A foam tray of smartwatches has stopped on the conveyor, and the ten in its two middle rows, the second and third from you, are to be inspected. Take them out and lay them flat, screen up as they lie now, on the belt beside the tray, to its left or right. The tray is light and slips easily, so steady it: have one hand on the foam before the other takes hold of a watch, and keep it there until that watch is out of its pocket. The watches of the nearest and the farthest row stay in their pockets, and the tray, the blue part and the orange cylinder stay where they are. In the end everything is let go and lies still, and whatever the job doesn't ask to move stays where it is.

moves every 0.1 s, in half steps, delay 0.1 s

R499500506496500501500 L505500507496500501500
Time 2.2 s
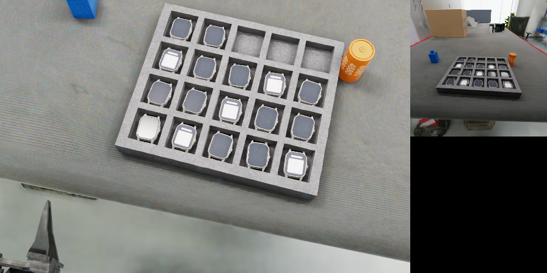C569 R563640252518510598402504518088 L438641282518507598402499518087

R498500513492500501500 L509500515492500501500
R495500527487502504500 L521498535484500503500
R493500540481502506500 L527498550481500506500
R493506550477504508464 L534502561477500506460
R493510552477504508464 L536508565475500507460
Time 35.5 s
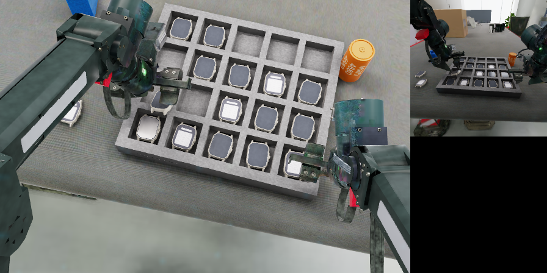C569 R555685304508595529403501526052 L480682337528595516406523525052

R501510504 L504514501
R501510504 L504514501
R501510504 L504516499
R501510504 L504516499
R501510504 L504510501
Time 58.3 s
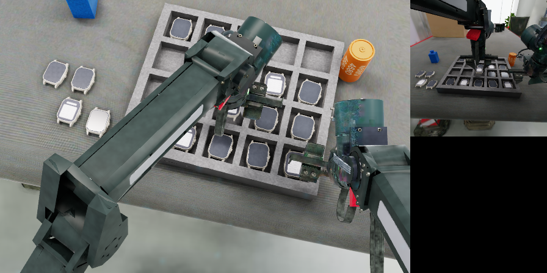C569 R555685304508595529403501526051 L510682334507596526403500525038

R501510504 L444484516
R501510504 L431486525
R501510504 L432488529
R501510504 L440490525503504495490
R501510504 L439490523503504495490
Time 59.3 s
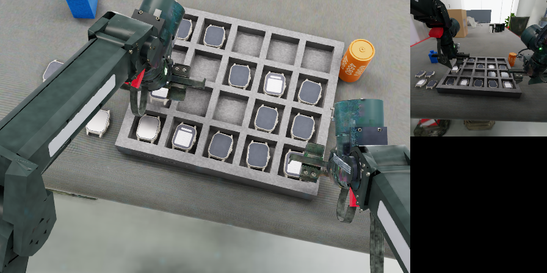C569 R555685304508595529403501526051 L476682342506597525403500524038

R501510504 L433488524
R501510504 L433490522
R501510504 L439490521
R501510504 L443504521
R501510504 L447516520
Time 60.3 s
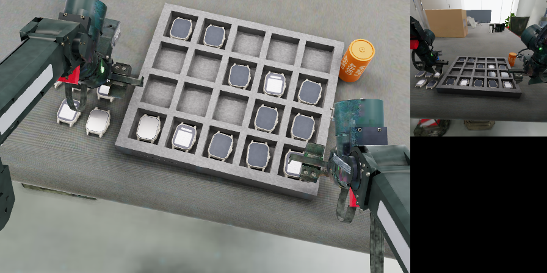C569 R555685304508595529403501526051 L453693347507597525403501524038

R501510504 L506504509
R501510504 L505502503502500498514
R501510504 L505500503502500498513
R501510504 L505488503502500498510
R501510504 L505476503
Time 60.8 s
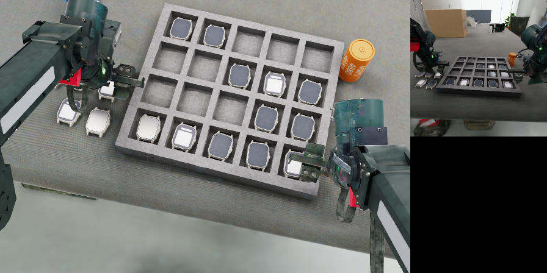C569 R555685304508595529403501526051 L453693348507596526403501524050

R501510504 L506450501
R501510504 L507426503
R501510504 L525428504504502497500
R501510504 L543446500506502497500
R501510504 L566476496506502497489
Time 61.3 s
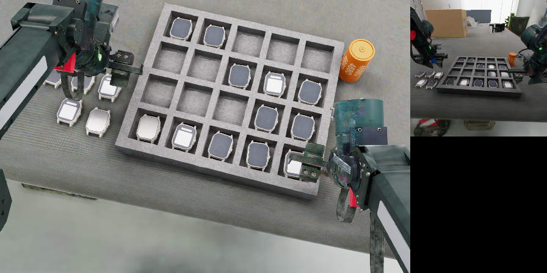C569 R555685304508595529403501526051 L456682349508596527403501525050

R501510504 L579488500508500497489
R501510504 L576490504509498496493
R501510504 L576494506509498496500
R501510504 L576496506509498496500
R501510504 L580496506509498496500
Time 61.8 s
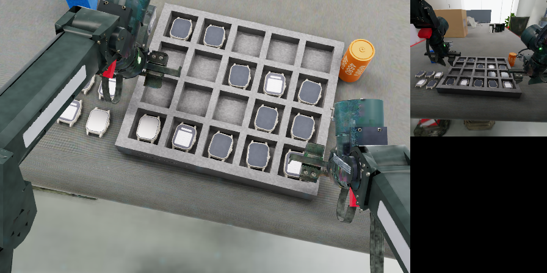C569 R555685304508595529403501526051 L474681348509594532403500526040

R501510504 L558496506508498497500
R501510504 L556496506508498497500
R501510504 L563496509508498497500
R501510504 L580496506509498496500
R501510504 L563498499506500497500
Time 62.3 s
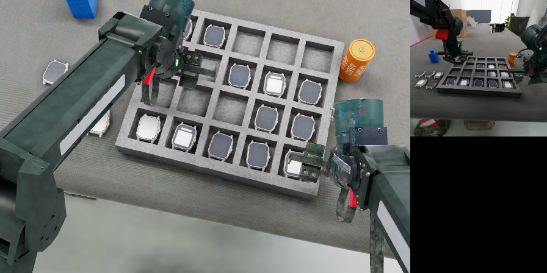C569 R555685304508595529403501526051 L489681349511592538403501526040

R501510504 L557498500506498497500
R501510504 L560496507508496497500
R501510504 L572498505509498496500
R501510504 L560500495506500497500
R501510504 L548502497504500497500
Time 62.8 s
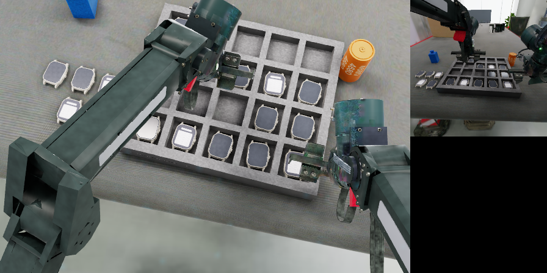C569 R555685304508595529403501526051 L504681349513590542404501527040

R501510504 L540500505504498499500
R501510504 L539502503504498499500
R501510504 L538504495504498499500
R501510504 L528502497
R501510504 L519506503
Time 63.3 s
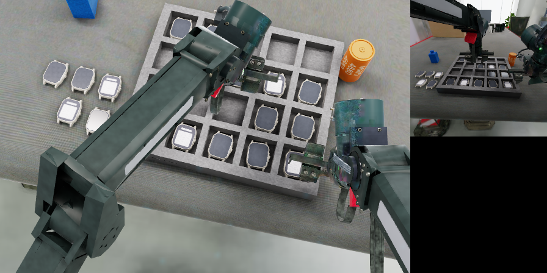C569 R555685304508595529403501526051 L513682349513588545403501526040

R501510504 L513508502
R501510504 L510514500
R501510504 L514512497
R501510504 L514508499502500500500
R501510504 L508508499
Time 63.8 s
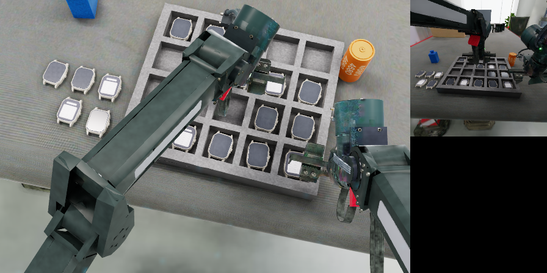C569 R555685304508595529403501526051 L515684350513588545403501526040

R501510504 L506508501
R501510504 L505502503
R501510504 L505494505
R501510504 L505496503
R501510504 L505498503
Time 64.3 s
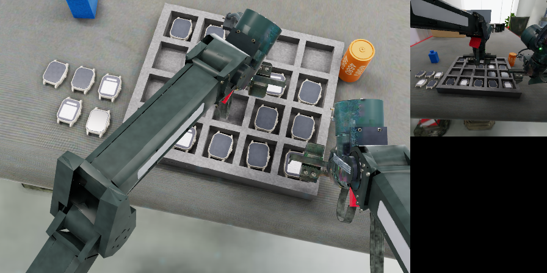C569 R555685304508595529403501526051 L515686349512588545403500526040

R501510504 L504496501
R501510504 L504496501
R501510504 L504498501
R501510504 L502496502
R501510504 L502496502
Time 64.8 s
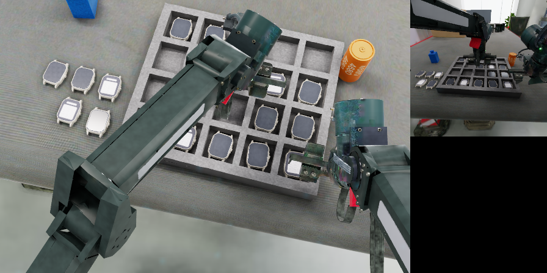C569 R555685304508595529403501526051 L515686350513588546403501525040

R501510504
R501510504
R501510504
R501510504
R501510504 L500504498
R501510504 L500508498
R501510504 L500512500
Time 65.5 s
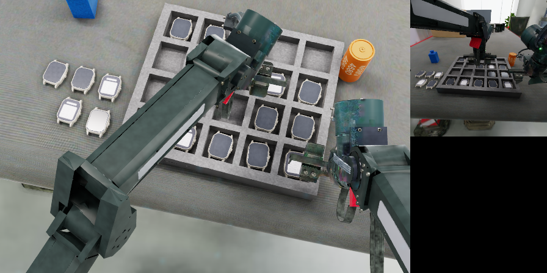C569 R555685304508595529403501526051 L515687349512588545403500525040

R501510504 L500512502
R501510504 L500512502
R501510504 L500512502
R501510504 L501504504
R501510504
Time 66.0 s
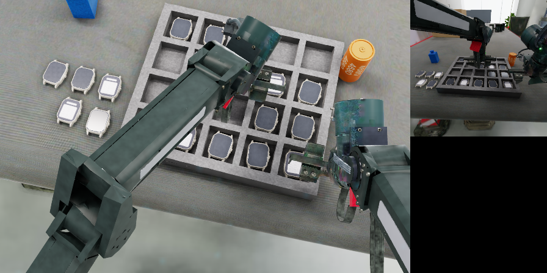C569 R555685304508595529403501526051 L515689349513588546403501525040

R501510504
R501510504
R501510504
R501510504
R501510504
R501510504
R501510504
R501510504
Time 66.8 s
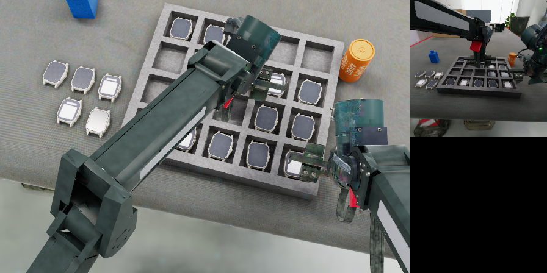C569 R555685304508595529403501526051 L515689350513588546403501525040

R501510504
R501510504
R501510504 L498502500
R501510504 L498502500500500500490
R501510504 L500502498500500500490
R501510504 L500500498500500500491
R501510504 L500500498500500500492
R501510504 L500500498500500500492
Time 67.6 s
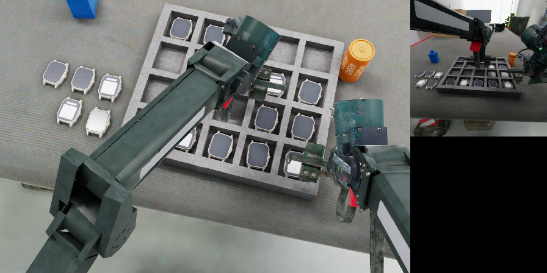C569 R555685304508595529403501526051 L515689350513588546403501525038

R501510504 L500492498
R501510504 L500482498
R501510504 L500464498
R501510504 L500446502
R501510504 L496452503
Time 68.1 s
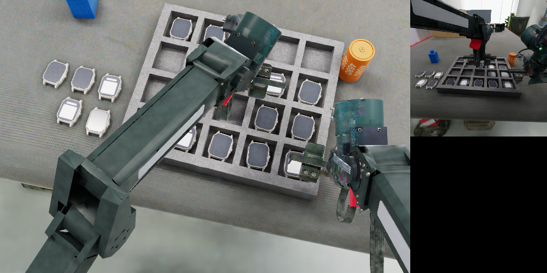C569 R555685304508595529403501526051 L515683350513587547403501525038

R501510504 L488474500
R501510504 L462494505
R501510504 L442492515
R501510504 L432486527
R501510504 L433484533505502495490
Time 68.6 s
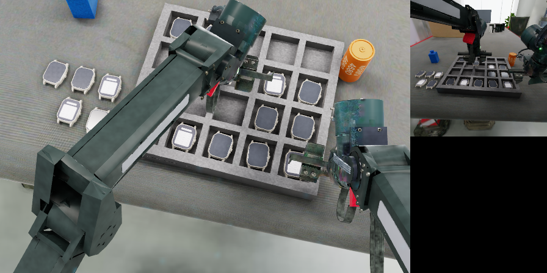C569 R555685304508595529403501526051 L504682352511589545403500524038

R501510504 L440486527505504495490
R501510504 L441488523503504495490
R501510504 L437488524
R501510504 L436488526
R501510504 L434488526
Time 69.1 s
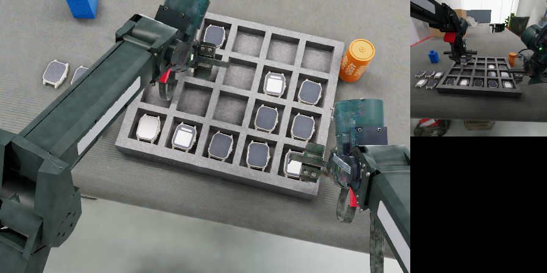C569 R555685304508595529403501526051 L487681357512588545403501524038

R501510504 L435488524
R501510504 L437488524
R501510504 L435488524
R501510504 L435490524
R501510504 L439490523
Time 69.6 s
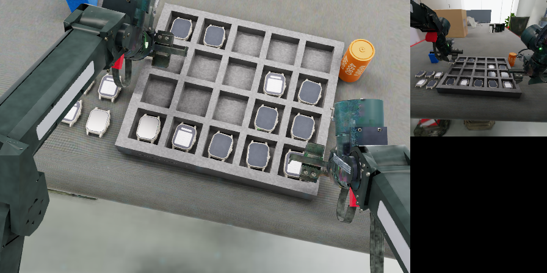C569 R555685304508595529403501526051 L470681362512588545403501523038

R501510504 L445502522
R501510504 L449516520
R501510504 L468540514
R501510504 L485564509
R501510504 L505554503
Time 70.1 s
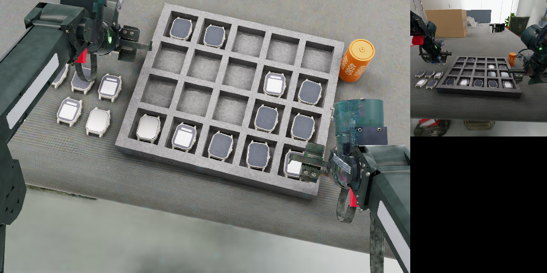C569 R555685304508595529403501526051 L457688366511588546403501523038

R501510504 L509534502
R501510504 L509512506506502497490
R501510504 L507506507
R501510504 L507504503502502498514
R501510504 L507500503502502498513
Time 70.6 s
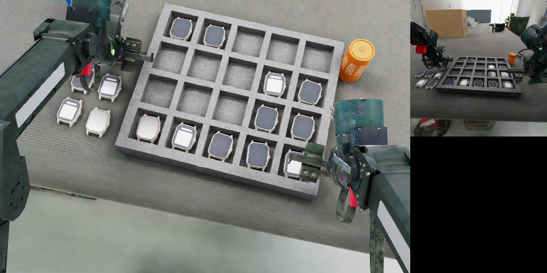C569 R555685304508595529403501526051 L458693366512588546403501524041

R501502504 L507490503502502498510
R501494504 L507480503
R499476506 L506456501
R499460506 L506432501
R490462524 L506430491500502498500
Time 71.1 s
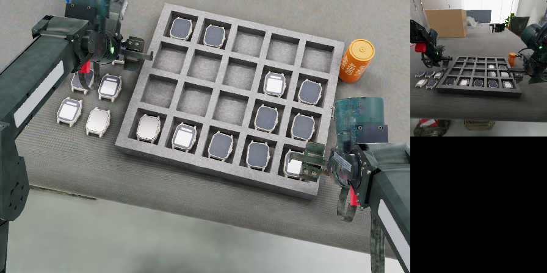C569 R555683304508596528403501525051 L458688366512588546403501524050

R479472540500498500500 L506444475
R470488556498498500489 L507474450492502499500
R466500557494500501489 L509490435490502502500
R473502550494500501494 L508494444490502502500
R477502541 L508492442492500499500
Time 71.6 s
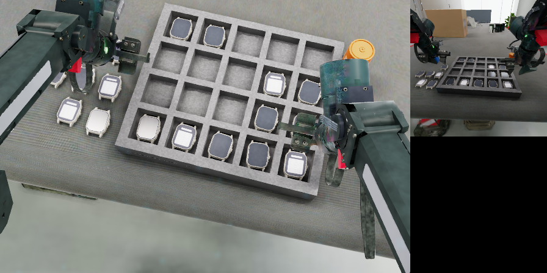C569 R548680317507596527403500524041 L458682355511590541403501526050

R480506536496502499500 L504492432492500499500
R480508536496502499500 L505492426492500501500
R484512525 L507494430492500501500
R492516514 L509496435492500499500
R498514509 L506498446494500499500
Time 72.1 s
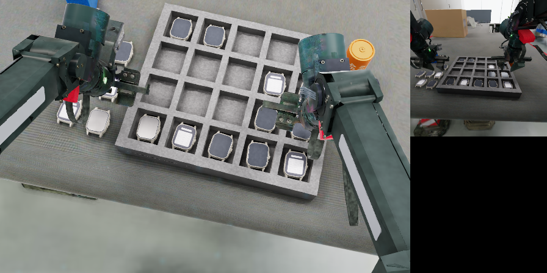C569 R544682324507597525403501525041 L458682338509594533403501526050

R499508508 L506496466
R501504504 L506502475498500498500
R501504504 L504506479
R501504504 L504508477498498498500
R501504504 L507504482
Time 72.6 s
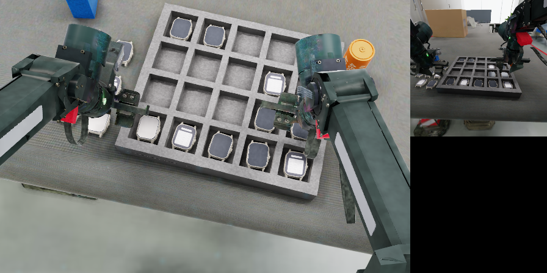C569 R544684324507597524403501525041 L458684331509595529403501525050

L507498493
L506500499
L506504501
L506508499
L506508499
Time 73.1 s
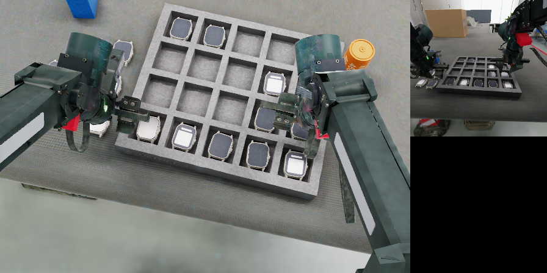C569 R544684325507597525403501525041 L458686329509595530403501525050

L506508499
L506508499
L504508499
L506506499
L506506499
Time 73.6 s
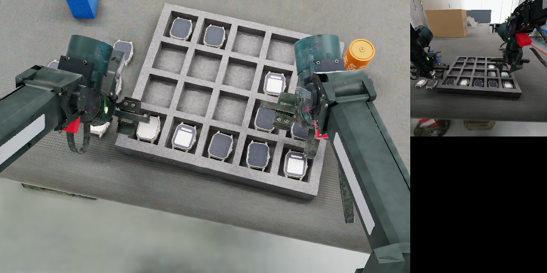C569 R544684325508597525403501525041 L458686329509595530403501525050

L506506499
L506506499
L504506499
L506506499
L506506499
R502504500 L506506499
R502508500 L506506499
R502514500 L506506499
R502518498 L506506499
R502514498 L506506499
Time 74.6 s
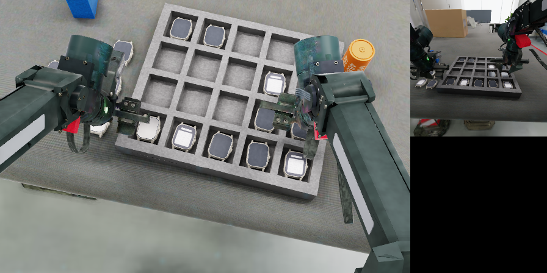C569 R544686325508596525403501525041 L458686329509595530403501525050

R502512498 L506506499
R502512498 L506506499
R502510498 L506506499
R502506498 L506506499
L506506499
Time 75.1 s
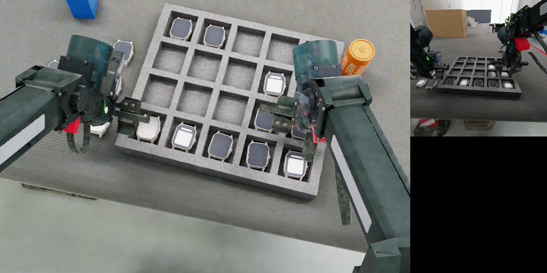C569 R544688325508596525403501525041 L458686329509595530403501525050

L506506499
L506506499
L506506499
L506506499
L506506499
L506506499
R502500500498500500489 L506506499
R500500500498500500489 L504506499
